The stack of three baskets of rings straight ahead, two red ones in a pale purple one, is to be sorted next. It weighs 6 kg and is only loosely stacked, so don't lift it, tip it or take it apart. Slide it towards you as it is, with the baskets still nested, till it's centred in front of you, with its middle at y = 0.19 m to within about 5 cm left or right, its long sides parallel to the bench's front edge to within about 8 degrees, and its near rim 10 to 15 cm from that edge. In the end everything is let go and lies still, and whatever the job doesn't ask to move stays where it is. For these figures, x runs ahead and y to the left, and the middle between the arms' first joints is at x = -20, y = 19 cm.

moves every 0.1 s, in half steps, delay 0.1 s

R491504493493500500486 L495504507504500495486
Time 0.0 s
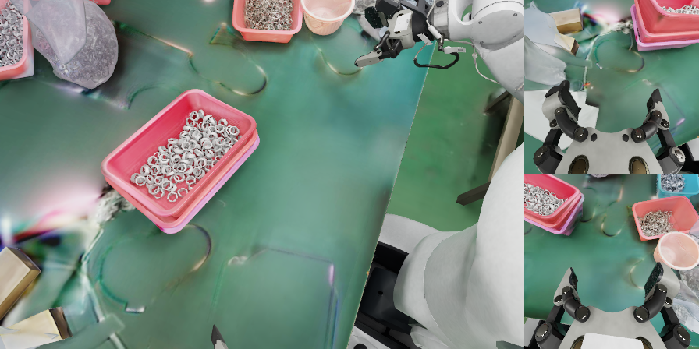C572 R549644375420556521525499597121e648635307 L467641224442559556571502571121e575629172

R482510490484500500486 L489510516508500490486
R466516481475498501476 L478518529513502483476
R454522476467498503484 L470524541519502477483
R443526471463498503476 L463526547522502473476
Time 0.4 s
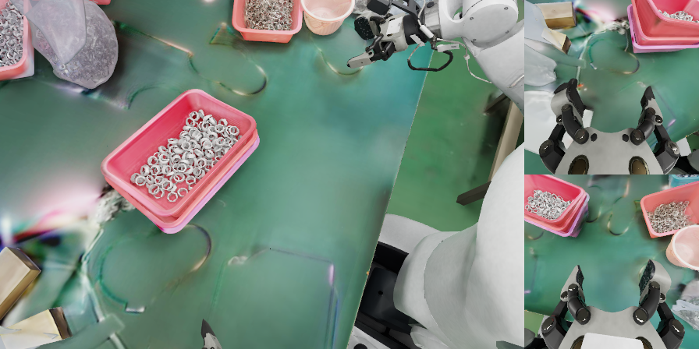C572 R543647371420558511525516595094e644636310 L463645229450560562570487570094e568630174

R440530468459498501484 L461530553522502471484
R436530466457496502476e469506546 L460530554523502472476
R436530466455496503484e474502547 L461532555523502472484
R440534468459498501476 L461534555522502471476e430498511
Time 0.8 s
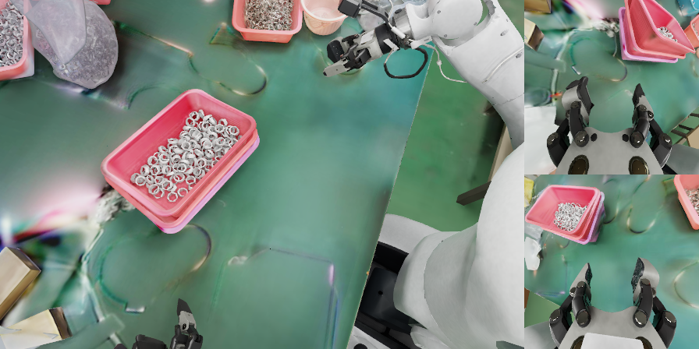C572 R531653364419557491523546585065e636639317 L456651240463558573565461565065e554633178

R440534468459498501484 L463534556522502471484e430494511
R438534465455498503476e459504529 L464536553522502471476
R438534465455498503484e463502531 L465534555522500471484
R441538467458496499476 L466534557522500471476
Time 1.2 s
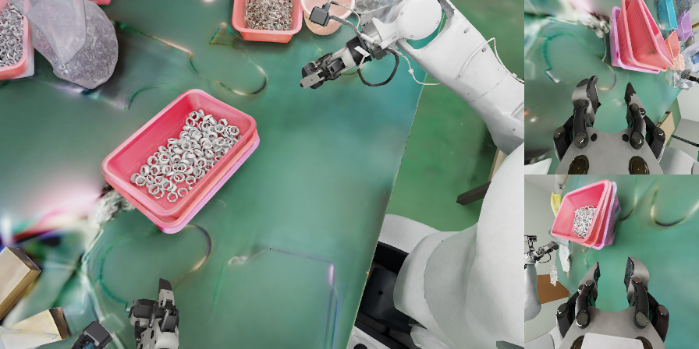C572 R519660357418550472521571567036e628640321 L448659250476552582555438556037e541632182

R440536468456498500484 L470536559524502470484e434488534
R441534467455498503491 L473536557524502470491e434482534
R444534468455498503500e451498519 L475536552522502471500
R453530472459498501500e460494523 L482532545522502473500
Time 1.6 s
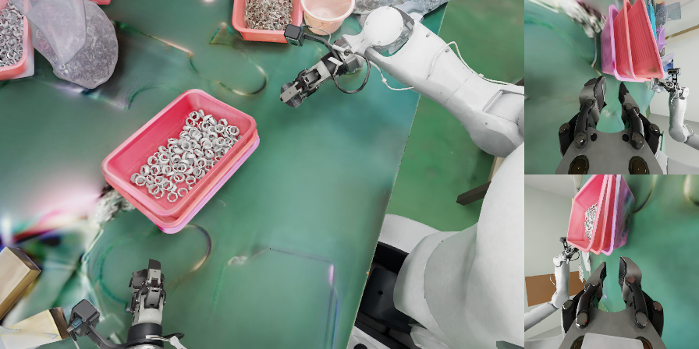C572 R507667350418537457519589541021e618640324 L443666261487541590540419543021e529630190

R465530479467498499500 L487526540518502475500
R475522489477500500500 L491518528513500483500
R480514489482498501500 L494510522510500489500
R489506493491498501500 L499506510504500495500e486490499
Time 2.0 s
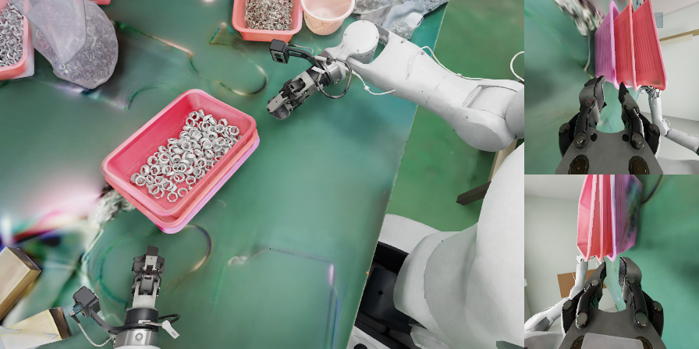C572 R502672347418529450519595524021e612639327 L441671267492533594529410533021e521627196

R496500498e503498510 L500500504e493496492
Re510498508
hold
hold
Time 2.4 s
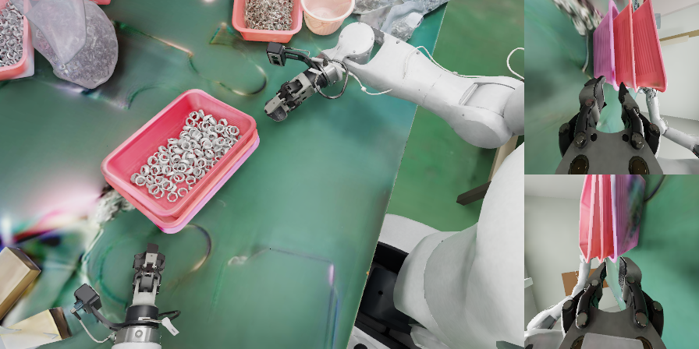C572 R501672347418528449518596523021e611639328 L441671268493532594529410533021e520626197

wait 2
R482510490 L500510523
R465520479 L502518543
R471514478 L505512536
R474506480 L502508531
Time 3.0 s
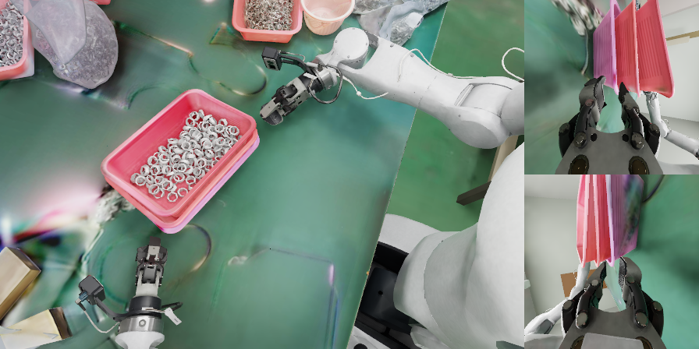C572 R497675344419528449519596523021e608638328 L442673273493532594528410533021e519626199

R472508484 L498510532
R470508480 L500510535
R478506485 L499506526
R481504488 L499502522500500500493
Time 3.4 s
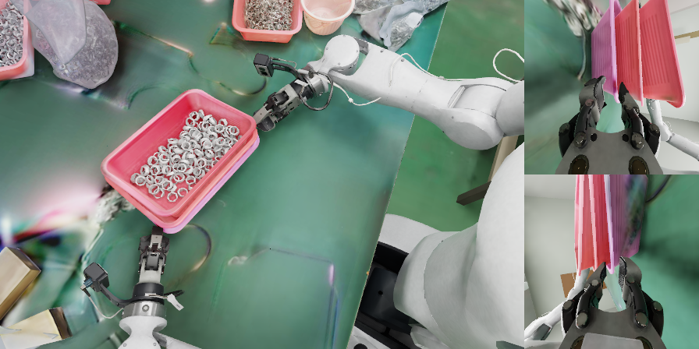C572 R493676341418528449519596523021e605638327 L441675279492533594528410533021e517625202

R484502489 L499500519500500500493
R485502490e494498506 L501500518
R488502491e497498506 L500500516
R490502494 L499500514
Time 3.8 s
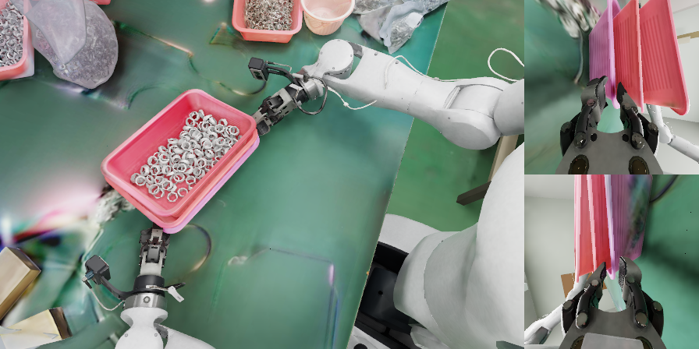C572 R490677339418528449519596523021e603638327 L441676282492533594529410533015e517624204

R491502496 L499500514
R490502494 L502500515
R493502495 L503500512
R495498496500500500480 L504498511502502499486
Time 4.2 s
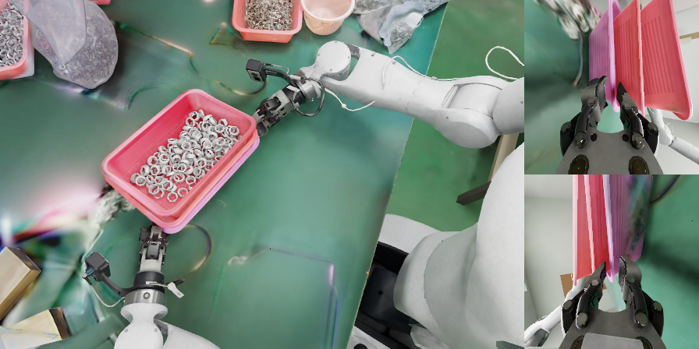C572 R489678339418528449519596523021e603638328 L441676283492533594528410534015e516624205

R496498498500500500480 L505498509502502499486
R496500498500500500490 L506494510502502499491
R499502498500500500493 L506494510502502499491
R499502498500500500493 L506494510503502501491
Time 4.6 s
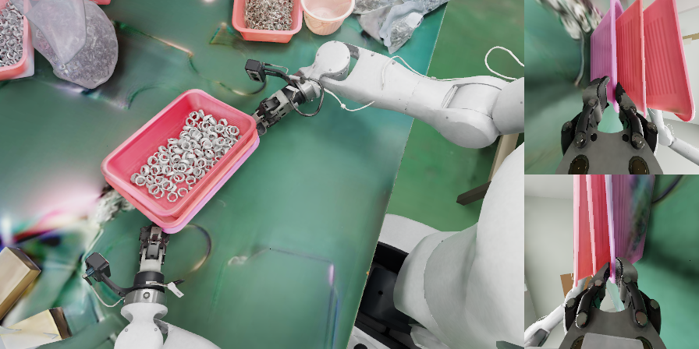C572 R489677339418528449519596523008e602638328 L441677282491534594528410535010e516624205

R499502498500500500493 L506494510
L506494510
L504494511
L504494511
L506494510
L506494510
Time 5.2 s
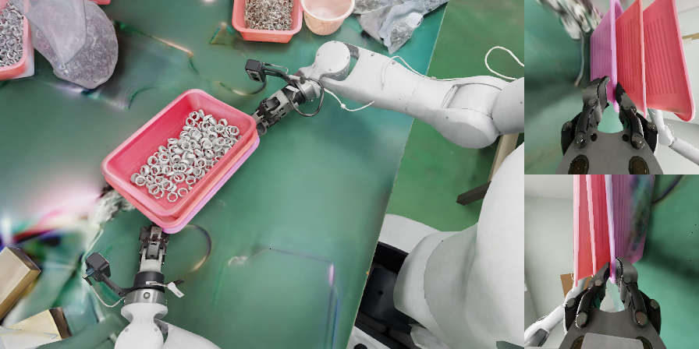C572 R489677339418528449519596523008e603638328 L441677282491533594528410534010e516624205

L506494510
L506494510
L504494511
R499498498 L508490509
R500494496 L511488507
R504492491 L517486506501508497491
R507490489501496502493 L521486504500512496492
R509490483 L524486502501512497492
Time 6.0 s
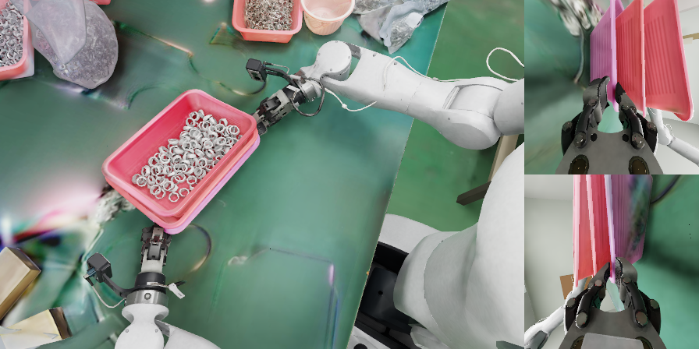C572 R489677339418529451520595524007e604638327 L443676282494535593526410535008e517625204

R510490478498494501494 L524486502501512497493
R511490475497494502494 L526486501501512497493
R511490475498494504494 L526486501499512498493
R511490475498492504494 L524486502499512498493
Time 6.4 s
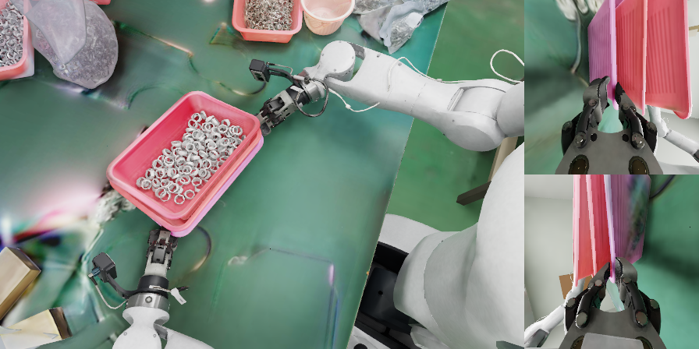C572 R492677338418530450520595524007e606639326 L447677280501538593526410536008e518625203

R513490474497492502494 L525484504501512497493
R513490471498492501494 L527484503502512496493
R513490471499492503494 L525484504502512496493
R512490472498492504494 L525484504502512499493e497498483
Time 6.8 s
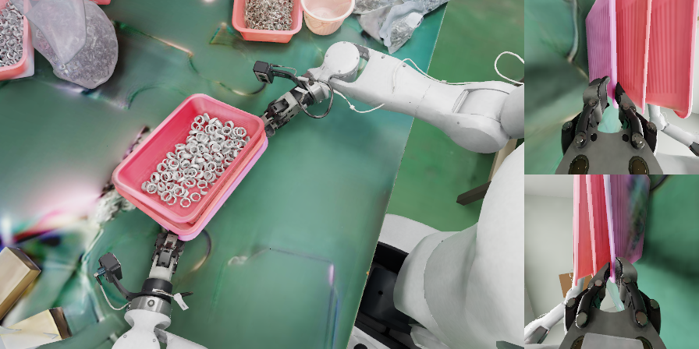C572 R495677337419530449520595525007e608639326 L451677278508540591525410537008e518625201

R513490474497492502494 L525484504502510499493e499498478
R514490473497492502494 L525484504502510499493
R514490473498492504494 L524484505503508498493
R514490473498492504494 L526482505504506500493
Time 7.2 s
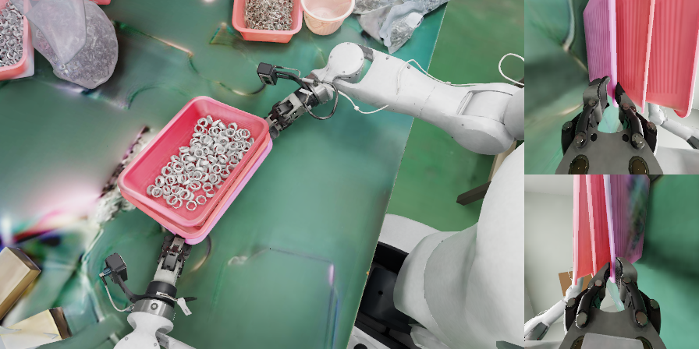C572 R498677335420530448519595525007e611640325 L456677276513542590525411538009e519626196

R514490473497492502494 L525482504504506500493
R514490473497492502494 L525482504504506500493e510502473
R514490473497492502494e517500506 L525482504504504500493e510502469
R514490473497492502494e518498508 L525484504
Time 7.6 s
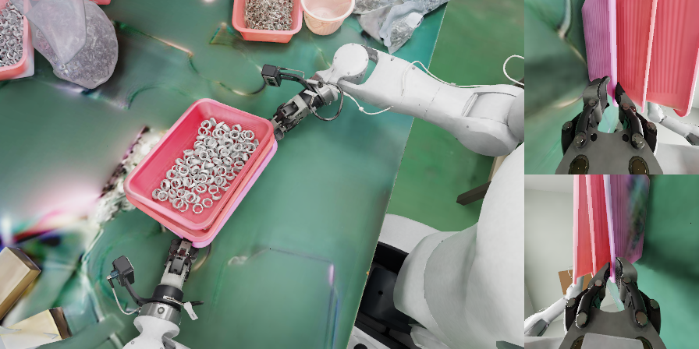C572 R500677334421529447519595524007e613640325 L460677274514542590525411538009e522627193

R515490475499490503494 L525482506504504500493
R514490473499492503494 L525482506
R513490471498492504494 L526482505504504500493
R513490471497492502494 L526482505505502501493e512500472
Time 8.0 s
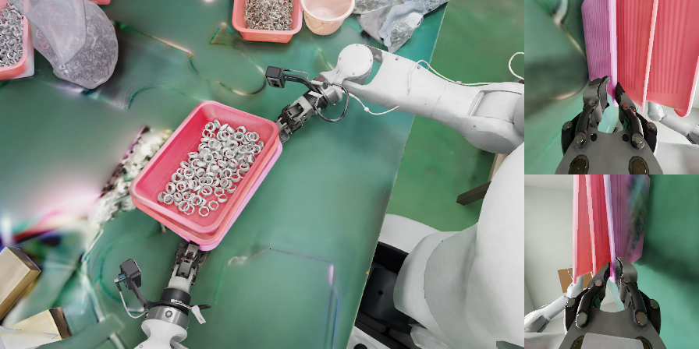C572 R503677333421530446519595525008e616640325 L463677272514543589524411539009e525628188

R513490471497492502494 L528482504507502500493e511498471
R516490472497490502494 L528482504504504500493
R516490472497490502494 L529482506504504500493
R517488474498492504494 L527482507507502500493
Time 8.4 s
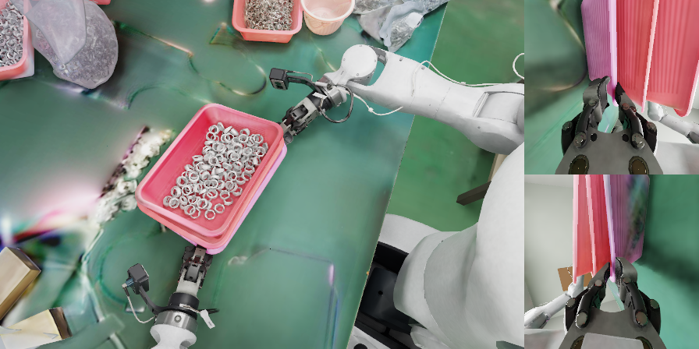C572 R506677332423530444519595526008e619640325 L467677271514543589524411539009e528628183

R516488472498492504494e520498507 L527482507507502500493
R516490472497492502494e519496509 L529482506507502500493
R514490473497492502494 L529482506505502501493
R516488472498492504494 L529482506e518498475
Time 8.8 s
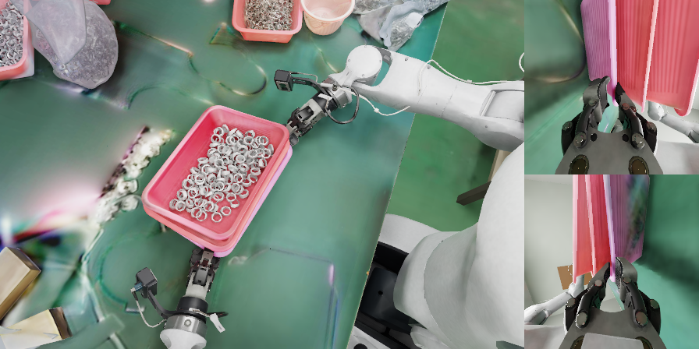C572 R509677331423530443518595526008e622639326 L471677269512543590523411539009e532629180

R516488472498490504494 L531482505507502500493e518498475
R519490473498490504494 L535482505506500499493
R521488472497490502494 L535482505
R522490471497490502494 L537482504505502501493
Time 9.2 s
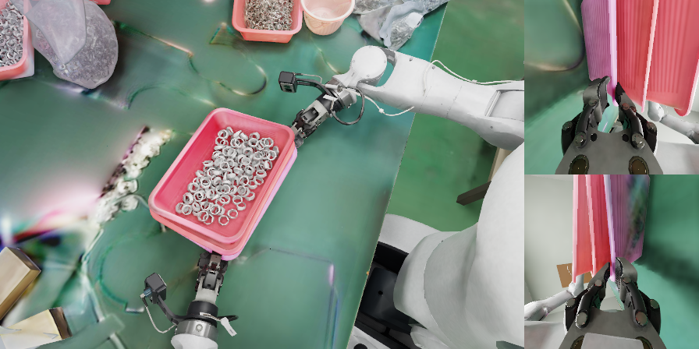C572 R512677330425530442518595526008e625639326 L476677267510543590522411540009e537628175

R522490471497490502494 L539482503505502501493
R523488472495492503494e524494509 L539482503507502500493
R523488472497492502494e526492513 L540482505507502500493
R523490472498490504494 L538482506507500500493
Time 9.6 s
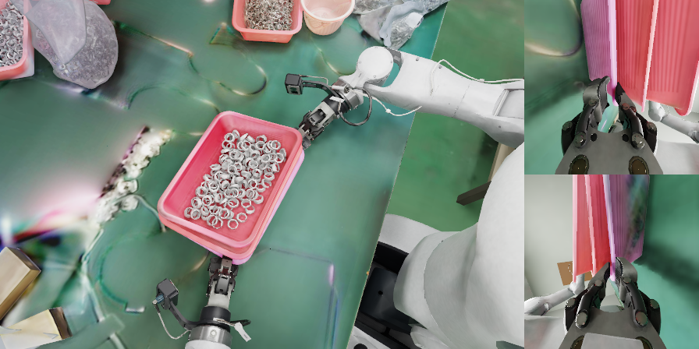C572 R517677328426530440517595526008e629638327 L481677265508543590522411540009e542628171

R523488472498490504494 L540482505
R523488472497490502494 L540482505
R523490472497490502494 L540482505504502500493
R523488472498492504494 L540482505
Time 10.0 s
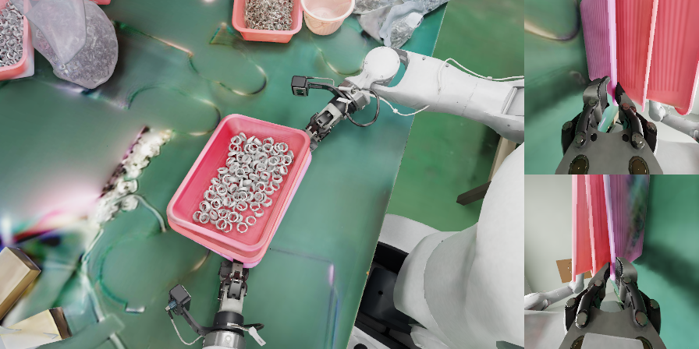C572 R521677327427530438517595527008e633637328 L487677263506543590521411541009e548628168

R524488474498492504494 L541482504507502500493
R524488474497490502494e521490513 L540482505507500500493
R523488475497490502494e522488517 L541480506507500500493
R524490477498492504494 L540482505507502500493
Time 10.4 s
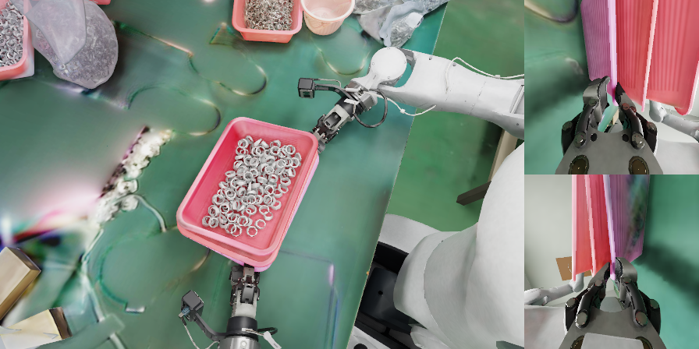C572 R526677325429530436516595527007e636636328 L493677261504543590520411541009e554626164

R521490476498492504494 L538482506505502501493
R520488474497492502494 L536482507
R518488475497492502494 L536480507506502499493
R518488475495492503494 L539478512509502499493e534498499
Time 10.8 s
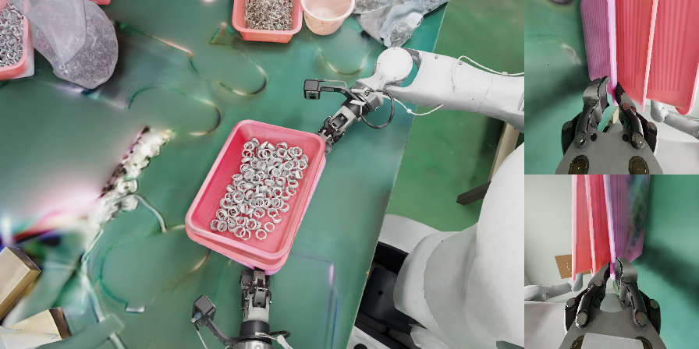C572 R529677324430530435516595528007e640635330 L497677259502543590520411542009e559625162

R519488477496492505494e518490510 L543482510507502500493e537498499
R518488475498492504494e519488512 L537480511507502500493
R520490474497492502494 L537480511506502499493
R517488474497492502494 L537480511507502500493
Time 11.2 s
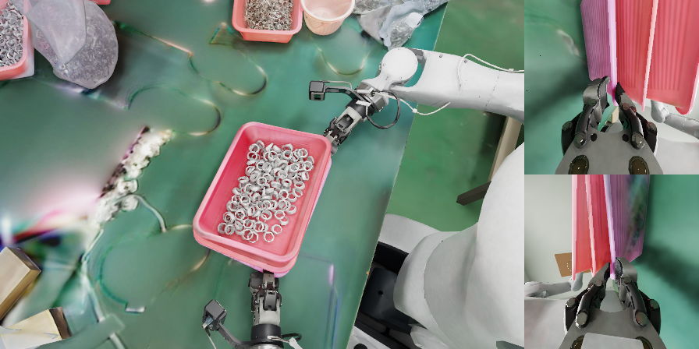C572 R533677323431530434515595528007e642633331 L502677258501543590518411542009e565624161

R518488475497492502494 L535480512507502500493
R519488477498492504494 L537480511507504500493
R521488476496492505494 L537480511507504500493
R521488476495492503494 L536480509507502500493
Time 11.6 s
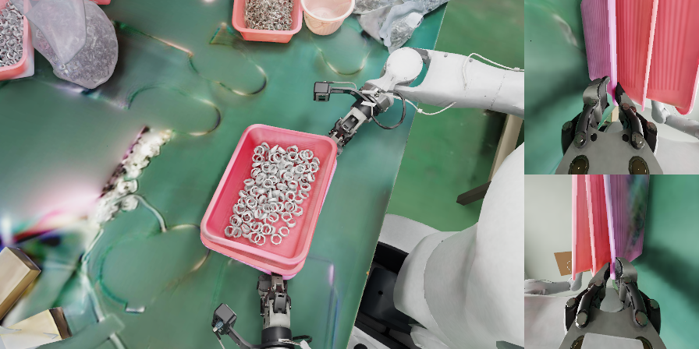C572 R536677323432530433514595528007e645632331 L506677257499543590518411543009e569622159

R518488475497492502494e514488512 L534480510507502500493
R519488477497492502494e514486515 L534480510507502500493
R519488477498492504494 L534480510507502500493
R511488480498492504494 L526480513507504500493
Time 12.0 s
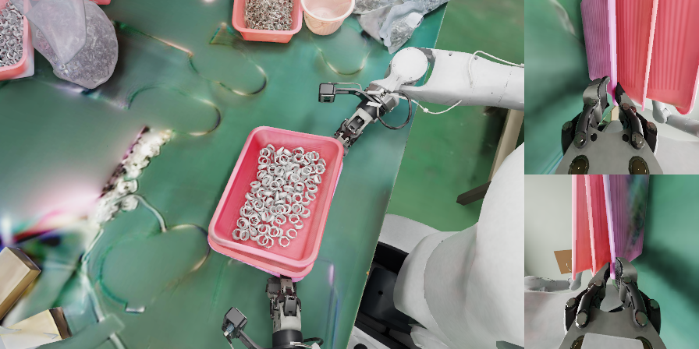C572 R539677322433530432514595528007e647630333 L511677255497543590517411543009e573620158

R509488481497492502494 L521480513507504500493
R511488480495494503494 L524480514507504500493
R510488478495494503494 L524480514507504500493
R508488479497494502494 L522480515507504500493
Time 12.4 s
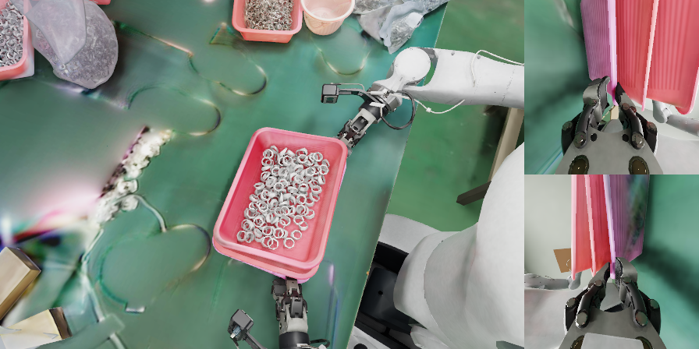C572 R541677322434530431514595528007e649629333 L513677255497543590517411543009e575619158

R509488481498494504494e508492509 L523480516507504500493
R509488481498494504494e507490512 L522480515507504500493
R508488479497492502494 L521480516507504500493
R508488479497492502494 L520480514507504500493
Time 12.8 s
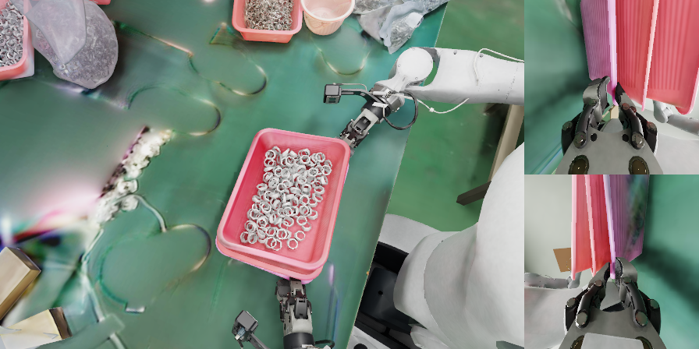C572 R542677321434530431514595529008e650628334 L515677254497543590516411543009e577618157

R505488481495494503494 L516480516507504500493
R504488479496494505494 L515480517507504500493
R502488480496494505494 L512480516508504502493
R502488480495496503494 L512480516508504502493
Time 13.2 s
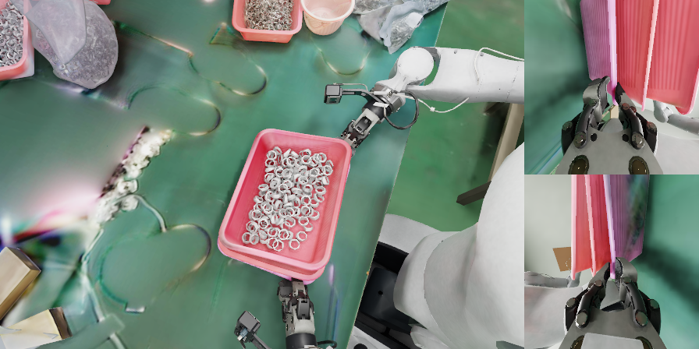C572 R543677321435530431513595529007e650628335 L515677254497543590517411543009e578618157

R502488480497496502494 L512480516507504500493
R501488481497496502494 L510480517507504500493
R501488481495494503494 L510480517507504500493
R501488481496494505494 L512480516507504500493
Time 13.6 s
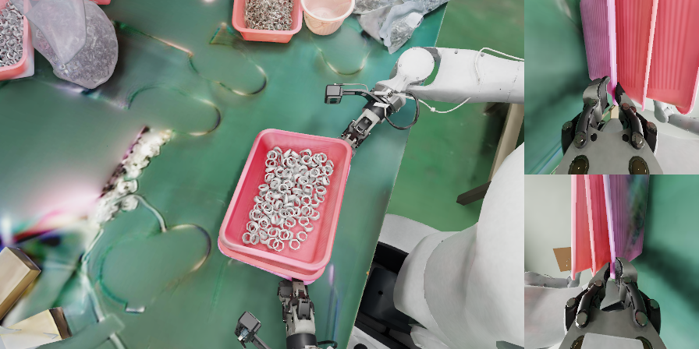C572 R543677321435530431514595529007e650628335 L516677254497543590517411543009e578618157

R501488481498494504494 L512480516507504500493
R501488481497496502494 L510480517507504500493
R501488481497496502494 L510480517507504500493
R501488481496496505494 L510480517507504500493
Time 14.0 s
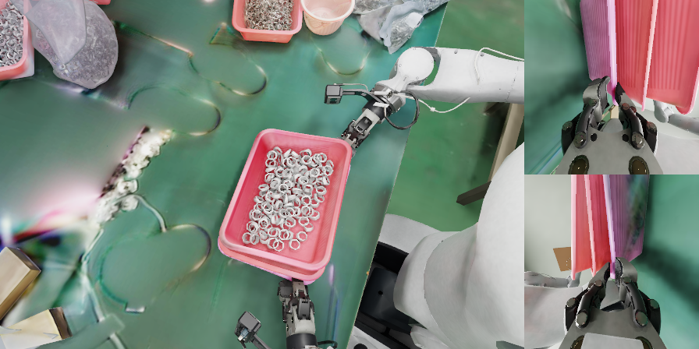C572 R543677321435530431514595529007e650628335 L516677254497543590517411543009e578618157

R501488481496494505494 L510480517507504500493
R499494487497494502514 L507486512507504500514
R496500493497496502509 L502494508507504500508
R499500494497496502506 L501494506506504499500
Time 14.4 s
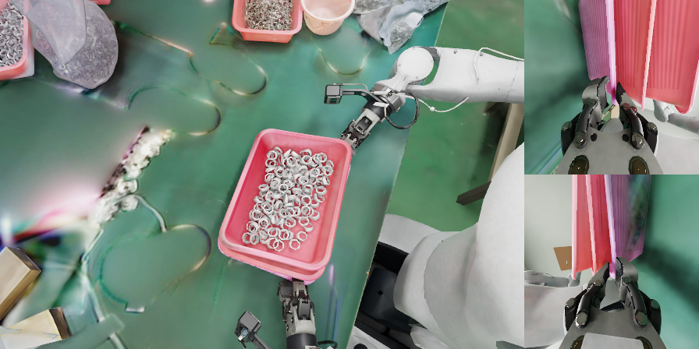C572 R543677321435529429512595528016e650628335 L516676255498541591518410541018e578618157

R500502496 L499496503
R511498507 L502492487
R521494520 L502488471
R535488540 L499480452
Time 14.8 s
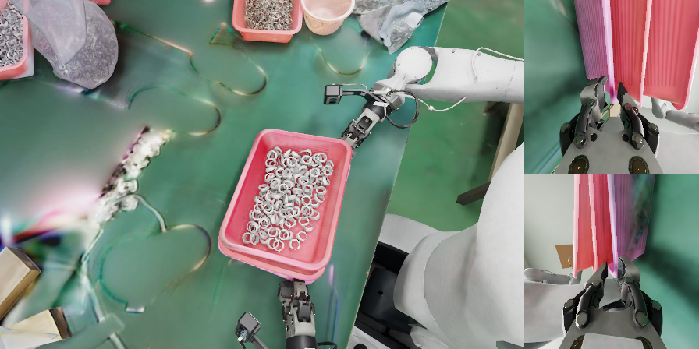C572 R544676322436527428511596527016e650627337 L516675252499540592517410539017e577617155

R545484553e526464533 L498476437
R532492539e521468532 L498486453
R527472538503500498519 L494466457498500501519
R525440546500500500519 L488436452500500500519
